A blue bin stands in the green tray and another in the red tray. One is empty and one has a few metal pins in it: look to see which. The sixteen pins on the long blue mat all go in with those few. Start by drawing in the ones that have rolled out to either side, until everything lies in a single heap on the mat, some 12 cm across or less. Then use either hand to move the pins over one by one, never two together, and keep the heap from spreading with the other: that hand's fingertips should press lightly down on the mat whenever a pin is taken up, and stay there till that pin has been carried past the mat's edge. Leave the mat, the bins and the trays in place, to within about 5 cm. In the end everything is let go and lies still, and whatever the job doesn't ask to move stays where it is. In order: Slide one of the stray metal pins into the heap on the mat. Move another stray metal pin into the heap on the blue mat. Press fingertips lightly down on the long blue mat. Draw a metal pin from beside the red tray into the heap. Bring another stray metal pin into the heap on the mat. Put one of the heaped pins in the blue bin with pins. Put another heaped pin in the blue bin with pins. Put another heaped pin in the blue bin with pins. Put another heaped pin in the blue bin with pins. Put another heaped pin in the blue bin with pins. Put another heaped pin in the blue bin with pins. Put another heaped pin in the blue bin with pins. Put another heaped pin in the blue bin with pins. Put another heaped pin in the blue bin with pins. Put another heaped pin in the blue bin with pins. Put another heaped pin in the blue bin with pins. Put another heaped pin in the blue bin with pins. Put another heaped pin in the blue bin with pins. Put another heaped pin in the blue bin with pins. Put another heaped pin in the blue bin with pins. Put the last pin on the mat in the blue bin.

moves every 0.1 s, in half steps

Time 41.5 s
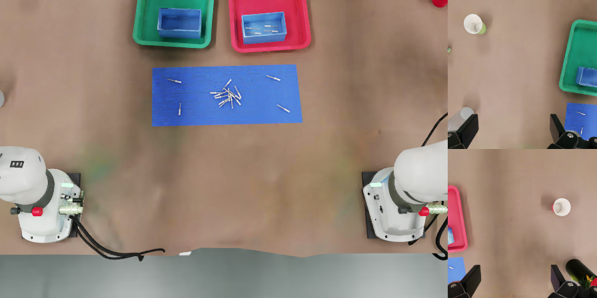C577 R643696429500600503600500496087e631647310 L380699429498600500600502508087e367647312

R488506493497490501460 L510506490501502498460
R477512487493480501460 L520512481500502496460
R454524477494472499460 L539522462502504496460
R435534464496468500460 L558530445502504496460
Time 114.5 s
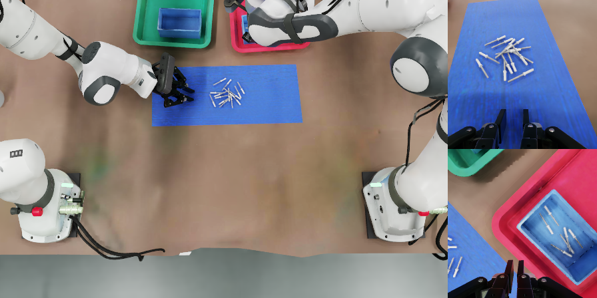C577 R526792402500600499565501576010e599664331 L474812365569572492488500401024e358688361

R480500432503524499500 L501504503
R478500428503524499500 L501504503
R477500426504528502500 L501504503
R471502416504530502500 L501504503
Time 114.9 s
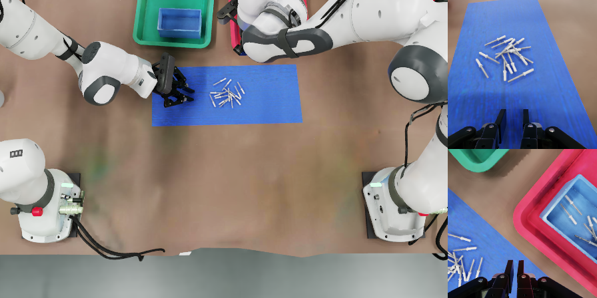C577 R521794392500600499572501569010e597663328 L474812365569572492488500401024e358688361

R480500432504524500500 L501504503
R480504429503524499500 L501504503
R478510428503528499500 L501504503
R474518424504530500500 L501504503
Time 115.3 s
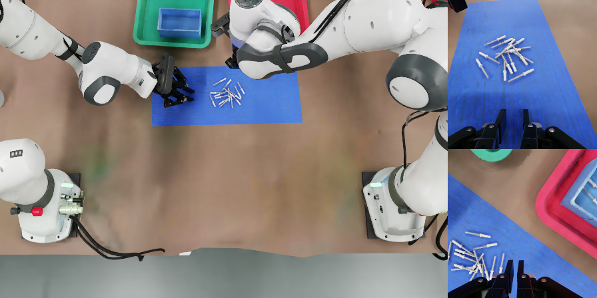C577 R515796381500600498579501561010e595663325 L474812365569572492488500401024e358688361

R480536437504532500500 L501504503
R490548456504530500500 L501504503
R499554477504528500500 L501504503
R505550491503524499500 L501504503
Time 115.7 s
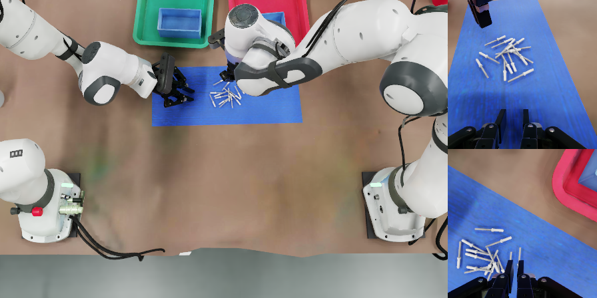C577 R513802374500600498586501551010e592664324 L474812365569572492488500401024e358688361

R505546498503518499500 L501504503
R504540502503514499500 L501504503
R501534503504510500500 L501504503
R501524503505508498500 L501504503
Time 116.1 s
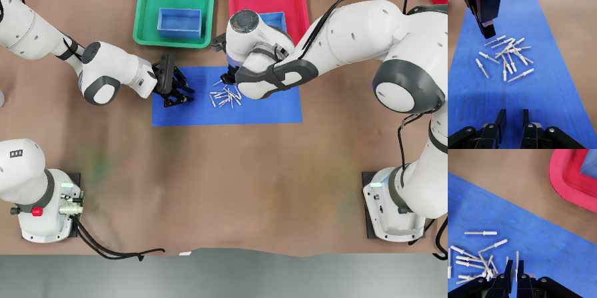C577 R513808373500600498588501547010e590666325 L474812365569572492488500401024e358688361

R499516502505506498500 L501504503
R499510502505506498500 L501504503
R498510504505504498500 L501504503
R500512504505504498500 L501504503
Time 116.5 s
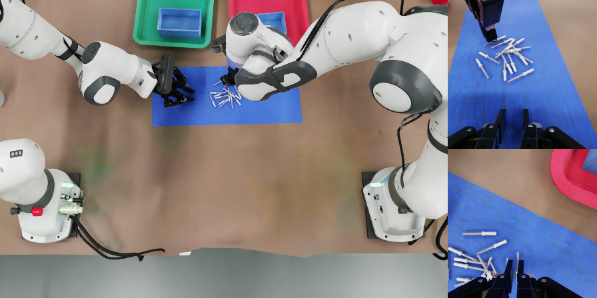C577 R513809373500600498589501546010e589667326 L474812365569572492488500401024e358688361

R499514506505504498500 L501504503
R499516506504504500500 L501504503
R499514506504504500500 L501504503
R499514506505504498500 L501504503
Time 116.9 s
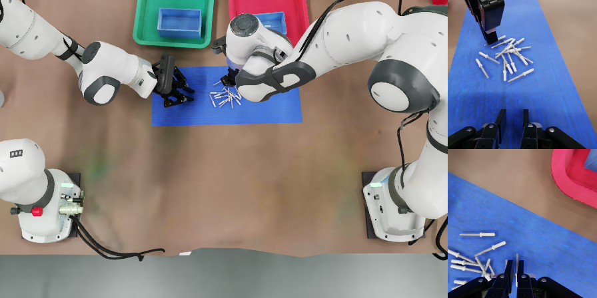C577 R513811373500600498589501546010e588668326 L474812365569572492488500401024e358688361

R499512506 L501504503
R499510506505504498500 L501504503
R497508505 L501504503
R497506505 L501504503
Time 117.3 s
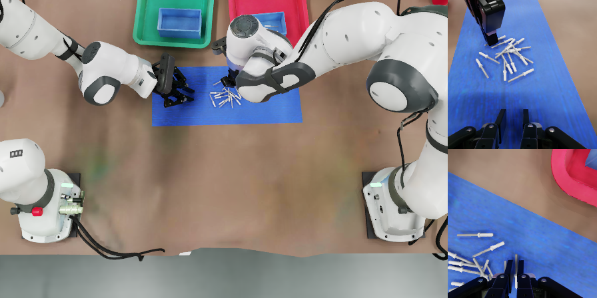C577 R513812373500600498589501546010e588668326 L474812365569572492488500401024e358688361

R497504505 L501504503
R497504505 L501504503
R497504505 L501504503
R498502504 L501504503
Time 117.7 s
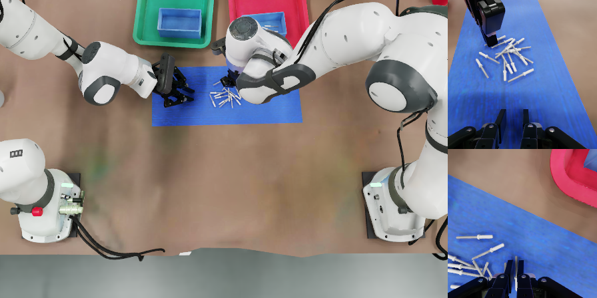C577 R513812373500600500589500545010e588668326 L474812365569572492488500401024e358688361

L501504503
L501504503
L501504503
L501504503
L501504503
L501504503
L501504503
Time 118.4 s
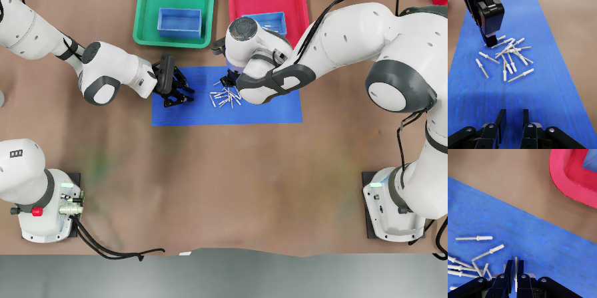C577 R513812374500600500590500544010e588668326 L474812365569572492488500401024e358688361

R500504500 L501504503
R500508500 L501504503
R500508500500500500490 L501504503
R500506500500500500490 L501504503
R498504499500500500492 L501504503
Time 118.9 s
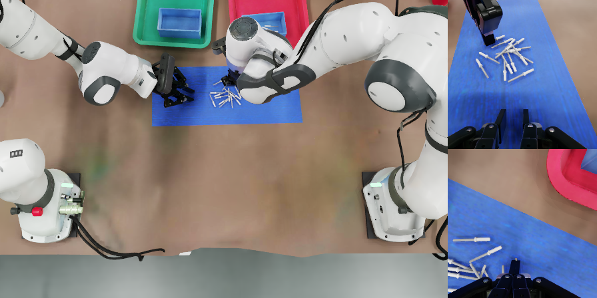C577 R514813374501600501590499544001e587669327 L474812365569572492488500401024e358688361

R497504496 L501504503
R496504495 L501504503
R496504495 L501504503
R496504495 L501504503
R496504495 L501504503
R496504495 L501504503
R496504495 L501504503
R497504496 L501504503
R501490494 L501504503
R506476489 L501504503
R508460490 L501504503
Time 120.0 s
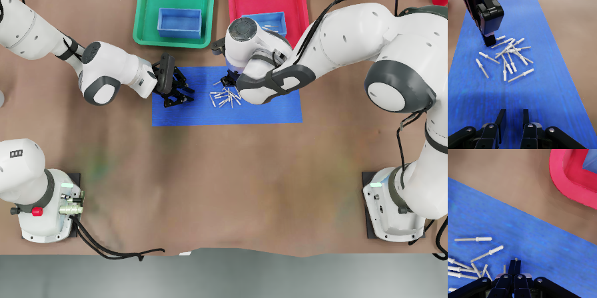C577 R513812374501600501589499545002e587668326 L474812365569572492488500401024e358688361

R510444490 L501504503
R514428492 L501504503
R518420487 L501504503
R525418484 L501504503
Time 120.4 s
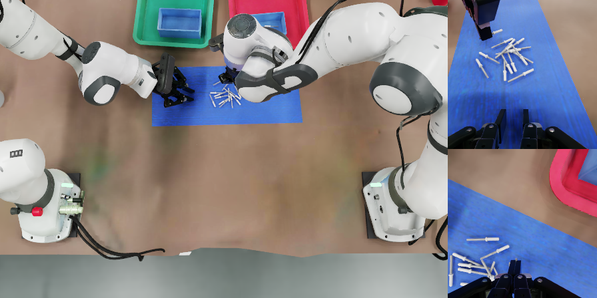C577 R511806375500600503589499545002e589666324 L474812365569572492488500401024e358688361

R527418481 L501504503
R529428480494500499497 L501504503
R532440479494500499497 L501504503
R530462482494500499497 L501504503
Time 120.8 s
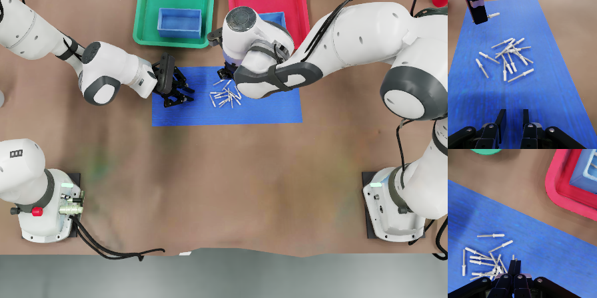C577 R511798375500600503590499544002e591662321 L474812365569572492488500401024e358688361

R527480485494498499497 L501504503
R523492488494498499497 L501504503
R519498490494498499497 L501504503
R516502493494498499497 L501504503
R515504494494498499497 L501504503
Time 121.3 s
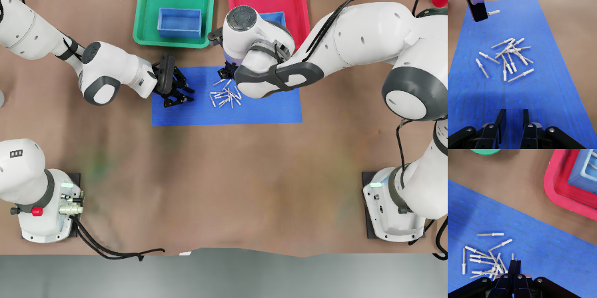C577 R511798374500600503590499544002e592662321 L474812365569572492488500401024e358688361

R515502494494498499497 L501504503
R512498495494498499497 L501504503
R511496497 L501504503
R510494499 L501504503
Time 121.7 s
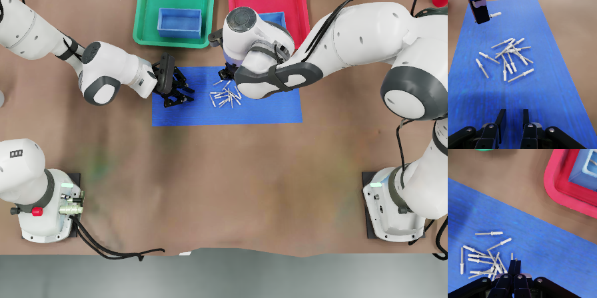C577 R512799374501600502590499544002e592662321 L474812365569572492488500401024e358688361

R510492499 L501504503
R510492499 L501504503
R510492499 L501504503
R510492499 L501504503
R510492499 L501504503
R510492499 L501504503
R506492497 L501504503
R505494496 L501504503
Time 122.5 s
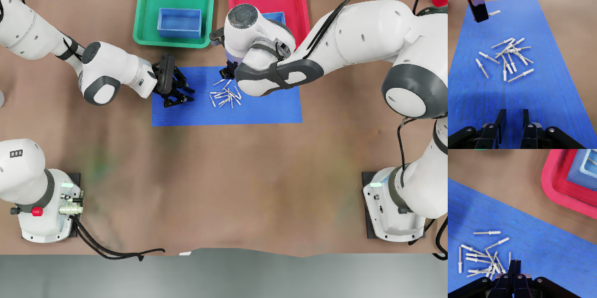C577 R513799374501600500590499544002e592662322 L474812365569572492488500401024e358688361

R503494495 L501504503
R501494494 L501504503
R501494494 L501504503
R502494496 L501504503
R502494496 L501504503
R502496496 L501504503
R502496496 L501504503
R502496496 L501504503
R502496496 L501504503
R502496496 L501504503
R504484502500486500497 L501504503
R505470507500474500497 L501504503
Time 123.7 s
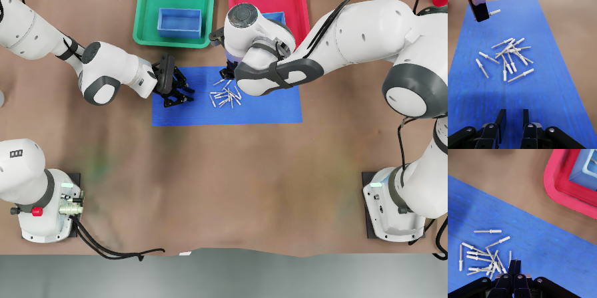C577 R513798374501600500588500547002e593662322 L474812365569572492488500401024e358688361

R515464536500464500497 L501504503
R522462563502462501497 L501504503
R522470563502470501497 L501504503
R524478573500472500497 L501504503
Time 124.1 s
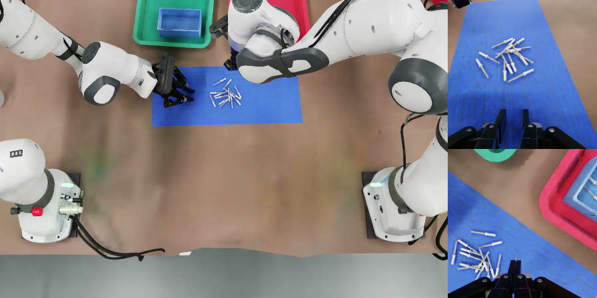C577 R516793382500600500579500562002e595661323 L474812365569572492488500401024e358688361

R523484574500472500497 L501504503
R521486582500470500497 L501504503
R519490590500470500497 L501504503
R517496597500470500497 L501504503
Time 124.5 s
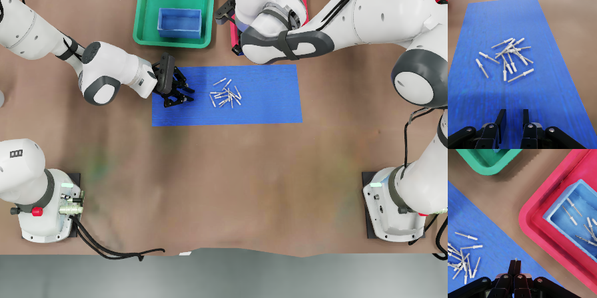C577 R520789394500600500569500573002e598662327 L474812365569572492488500401024e358688361

R515500597500470500497 L501504503
R516506600500470500497 L501504503
R515512602500468500497 L501504503
R515516602500468500497 L501504503
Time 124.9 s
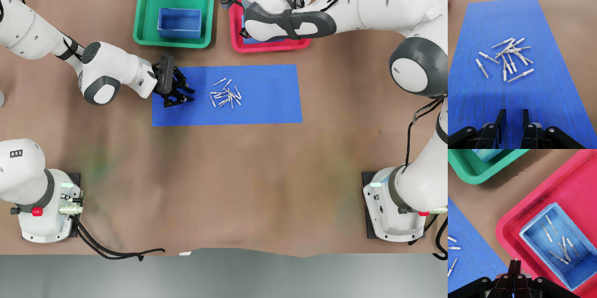C577 R525788407500600500557501582002e599666332 L474812365569572492488500401024e358688361

R512538598501468498497 L501504503
R510554590503468499497 L501504503
R507566579503470499497 L501504503
R500556557503478499497 L501504503
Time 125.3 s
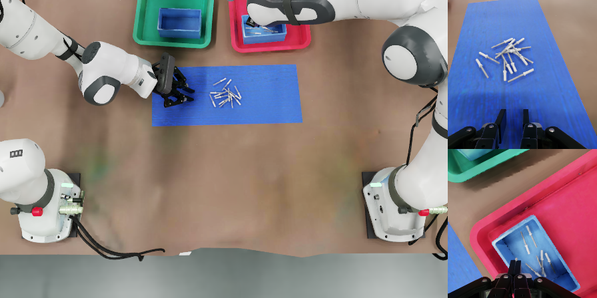C577 R528793418499600499545502589002e599672339 L474812365569572492488500401024e358688361

R495556538503480499497 L501504503
R491552525504482497497 L501504503
R490550518505482498497 L501504503
R491546516505484498497 L501504503
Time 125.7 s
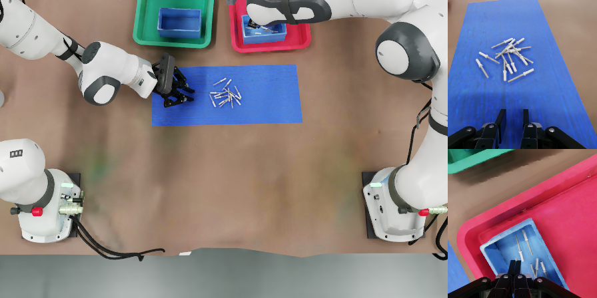C577 R528799420500600497537502593002e599677343 L474812365569572492488500401024e358688361

R490542518507486499497 L501504503
R490536518506488501497 L501504503
R489528519506492501497 L501504503
R490526518506496501497 L501504503
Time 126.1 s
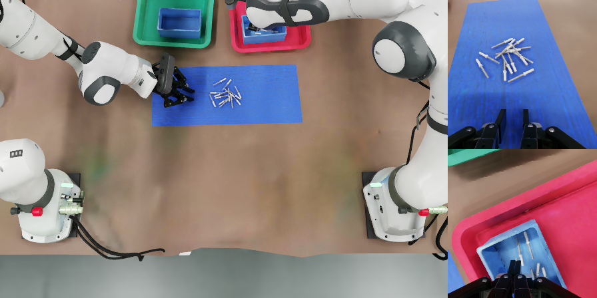C577 R528803420500600497533503594002e598679344 L474812365569572492488500401024e358688361

R492528518506496501497 L501504503
R492530518509498500497 L501504503
R492530518509498500497 L501504503
R492526518509498500497 L501504503
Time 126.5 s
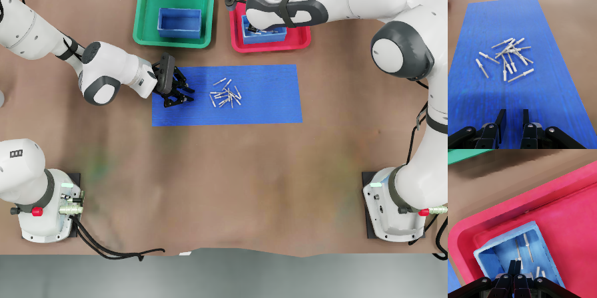C577 R528805420500600497532503595002e598680345 L474812365569572492488500401024e358688361

R493520517507498499497 L501504503
R493516517507500499497 L501504503
R493514517507500499497 L501504503
R493514517507500499497 L501504503
R494514515507500499497 L501504503
R494514515507500499497 L501504503
R494514515507500499497 L501504503
R494514515507500499497 L501504503
